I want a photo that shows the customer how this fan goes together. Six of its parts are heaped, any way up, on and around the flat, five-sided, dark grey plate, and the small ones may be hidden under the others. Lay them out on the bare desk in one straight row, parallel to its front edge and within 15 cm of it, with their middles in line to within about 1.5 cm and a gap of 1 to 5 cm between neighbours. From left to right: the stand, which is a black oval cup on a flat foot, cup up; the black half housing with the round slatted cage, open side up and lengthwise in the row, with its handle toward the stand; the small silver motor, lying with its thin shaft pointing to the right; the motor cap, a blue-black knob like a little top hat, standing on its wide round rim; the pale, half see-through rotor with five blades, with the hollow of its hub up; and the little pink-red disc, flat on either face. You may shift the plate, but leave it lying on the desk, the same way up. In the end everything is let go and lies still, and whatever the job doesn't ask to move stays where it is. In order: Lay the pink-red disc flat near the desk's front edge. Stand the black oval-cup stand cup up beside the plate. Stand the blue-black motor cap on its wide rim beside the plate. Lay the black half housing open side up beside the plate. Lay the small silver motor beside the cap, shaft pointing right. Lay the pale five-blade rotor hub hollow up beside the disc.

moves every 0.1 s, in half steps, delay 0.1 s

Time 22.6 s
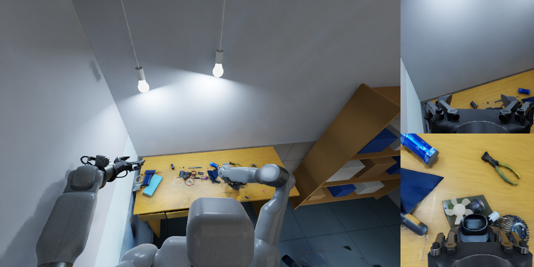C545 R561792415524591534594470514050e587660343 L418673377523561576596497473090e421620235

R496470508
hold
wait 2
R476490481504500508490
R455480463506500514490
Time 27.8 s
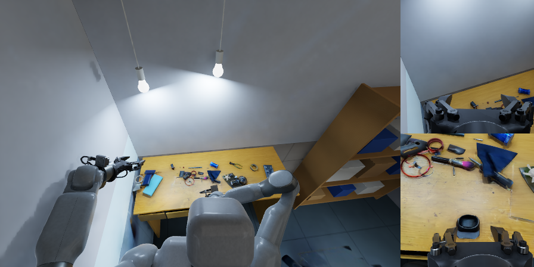C545 R523790381497590543596491526060e597669342 L418673377523561576596497473090e421620235

R533474543500488486500
R533480545500492490495
R543486547494484486500
R549478559498486486500
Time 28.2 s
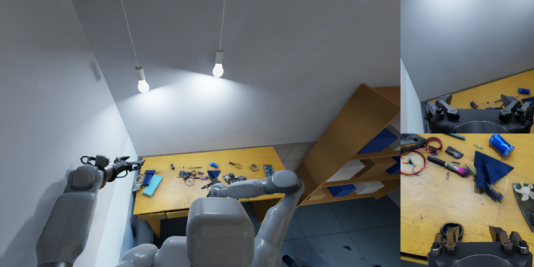C545 R529787388501591541592483536054e598664339 L418673377523561576596497473090e421620235

R551480559498488486500
R551486559496486486500
R551486561496488486500
R531490537497452474494e468456495
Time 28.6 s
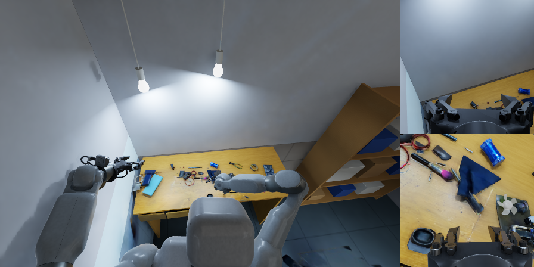C545 R539785399506592538585475547053e599660337 L418673377523561576596497473090e421620235

R510492516495414460494e450438495
R508492502495402452494
R506492502495402454500
R506496500493398452495e398416490
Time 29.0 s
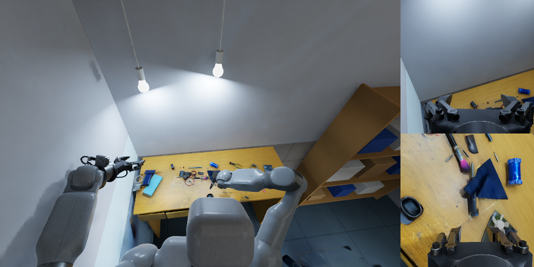C545 R541784403508592539527461588046e589650336 L418673377523561576596497473090e421620235

R506494502493396450500e372410487
R535488527497434460495
R551490551497472476500
R555490561496486484500
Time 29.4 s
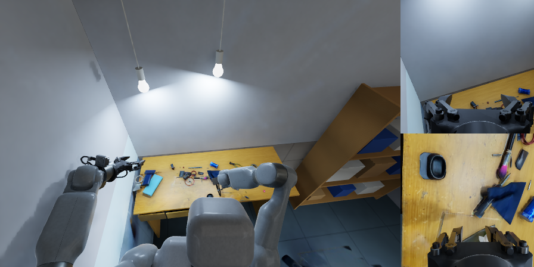C545 R544783406510592538472466590041e575640335 L418673377523561576596497473090e421620235

R551494561496486486500
R551502559494484486500e506522516
R549504555494484486500e514528518
R537508549494486490500
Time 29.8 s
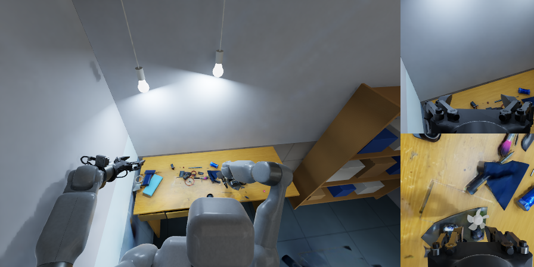C545 R554783417515592536458473587040e572642337 L418673377523561576596497473090e421620235

R529508539494488490500
R527508533496490490500
R519506526496490492500e516526514
R514504518496492494500e526524511
